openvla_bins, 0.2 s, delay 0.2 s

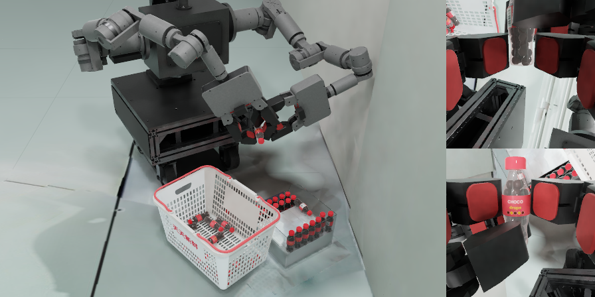R 137 -36 1684, 47 66 59, -88 38 27, 3. L 117 -69 1704, -89 45 -2, -33 -69 -64, 4. Camera 1317, 0 -83 -56

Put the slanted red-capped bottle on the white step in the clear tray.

126 128 127 128 128 128 207 128 128 128 128 128 128 0
